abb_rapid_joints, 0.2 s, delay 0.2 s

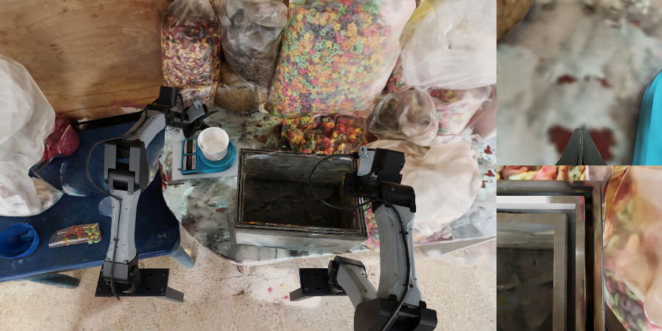R joints -13 59 55 -54 -5 -8, 259 -351 184, 54 -2 -84, -5 -100 -1, 19. L joints -8 145 119 -35 41 52, 558 123 39, 27 -70 -66, -94 -34 -2, 0. Camera -96 -22 943, 47 -2 -88, 0 -100 2
T_ROB_R: MoveAbsJ [-12.5,59.0,55.4,-54.0,-5.5,-7.8], vmax, fine, tool0;
T_ROB_R: g_MoveTo 19.4;
T_ROB_L: MoveAbsJ [-7.7,144.6,118.6,-35.4,40.9,52.0], vmax, fine, tool0;
T_ROB_L: g_MoveTo 0.0;

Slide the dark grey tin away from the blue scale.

T_ROB_R: MoveAbsJ [-19.6,59.7,56.2,-55.4,-10.6,-16.4], vmax, fine, tool0;
T_ROB_R: g_MoveTo 0.0;
T_ROB_L: MoveAbsJ [-9.3,147.6,118.8,-34.5,41.0,52.5], vmax, fine, tool0;
